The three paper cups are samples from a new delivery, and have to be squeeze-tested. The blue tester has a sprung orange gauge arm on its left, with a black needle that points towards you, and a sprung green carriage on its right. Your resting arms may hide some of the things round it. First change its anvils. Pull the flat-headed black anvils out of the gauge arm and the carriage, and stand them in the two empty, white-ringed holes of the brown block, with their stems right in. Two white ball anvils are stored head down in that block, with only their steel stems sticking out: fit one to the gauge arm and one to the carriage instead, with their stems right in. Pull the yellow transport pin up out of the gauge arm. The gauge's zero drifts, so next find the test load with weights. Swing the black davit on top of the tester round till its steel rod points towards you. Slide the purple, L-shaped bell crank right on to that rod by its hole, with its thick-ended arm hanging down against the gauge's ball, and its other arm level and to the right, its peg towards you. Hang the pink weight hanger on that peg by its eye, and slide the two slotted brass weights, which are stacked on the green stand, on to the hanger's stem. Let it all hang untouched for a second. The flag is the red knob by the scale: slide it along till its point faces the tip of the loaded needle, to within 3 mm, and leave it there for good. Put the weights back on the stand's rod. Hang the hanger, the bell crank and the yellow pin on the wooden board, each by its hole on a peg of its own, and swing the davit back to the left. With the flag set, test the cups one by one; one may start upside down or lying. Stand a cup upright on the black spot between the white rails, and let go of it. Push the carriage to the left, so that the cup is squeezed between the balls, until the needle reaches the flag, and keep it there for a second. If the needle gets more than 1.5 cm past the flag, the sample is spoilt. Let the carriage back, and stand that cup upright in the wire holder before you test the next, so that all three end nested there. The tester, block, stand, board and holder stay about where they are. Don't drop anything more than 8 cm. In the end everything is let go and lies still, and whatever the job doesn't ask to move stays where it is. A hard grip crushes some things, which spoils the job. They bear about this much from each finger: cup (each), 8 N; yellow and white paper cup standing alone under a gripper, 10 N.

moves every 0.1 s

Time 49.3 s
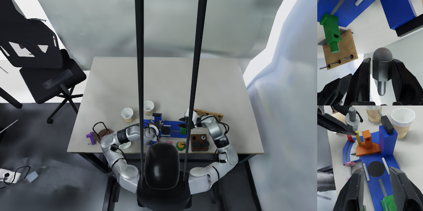C559 R523723358419552526536508593026e574707306 L501725359543560567431474568022e440701323

R522488505508511508500 L504483501493497486490
R528489506509514509500 L505483501491497484490
R524493505507512507500 L503486501493497487490
R524488507509512508500 L503487502493497486490
R530489507509514509500 L504487501491496484490
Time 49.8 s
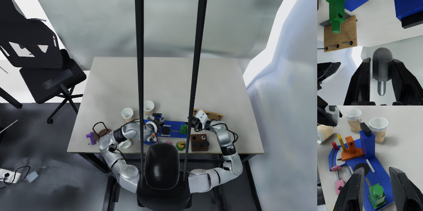C559 R534721360421541546552504585026e578710297 L502719360551559562425495566022e438700322

R540492507509518511500 L503486502489494480490
R542487510511519511500 L504486502489493479490
R528488508508513508500 L503491502493495486490
R529490507508513508500 L503491502493495486490
R533492506508515509500 L503492502492495484490
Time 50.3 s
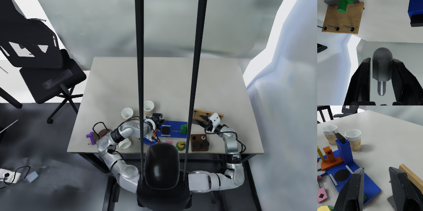C559 R549718363431525568570502571026e579714288 L503716360559555559422521558022e436702320

R527496504505512507500 L502493501493496487490
R514495502503506503500 L502493502493495486490
R504498500 L503494502492493484490
L503496502490491481490
L504495502491491480490
